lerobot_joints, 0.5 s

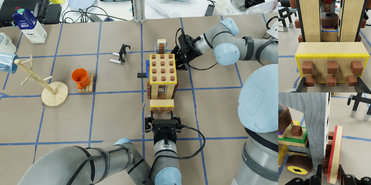R joints 83 -52 90 -115 -45 -112, 658 -131 56, -9 73 -68, 99 14 2, 27. L joints -142 -132 -121 31 131 -31, 416 -82 69, 87 -2 -50, -3 -100 0, 78. Camera 177 -20 802, 42 4 -91, -2 -100 -5
{"right_j1.pos": 82.6, "right_j2.pos": -51.5, "right_j3.pos": 89.6, "right_j4.pos": -114.7, "right_j5.pos": -45.2, "right_j6.pos": -112.2, "right_grip.pos": 31, "left_j1.pos": -141.8, "left_j2.pos": -131.6, "left_j3.pos": -121.0, "left_j4.pos": 31.5, "left_j5.pos": 131.4, "left_j6.pos": -30.5, "left_grip.pos": 89}

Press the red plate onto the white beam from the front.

{"right_j1.pos": 81.4, "right_j2.pos": -54.0, "right_j3.pos": 97.4, "right_j4.pos": -126.6, "right_j5.pos": -41.8, "right_j6.pos": -103.5, "right_grip.pos": 0, "left_j1.pos": -141.8, "left_j2.pos": -131.6, "left_j3.pos": -121.0, "left_j4.pos": 31.5, "left_j5.pos": 131.4, "left_j6.pos": -30.5, "left_grip.pos": 43}
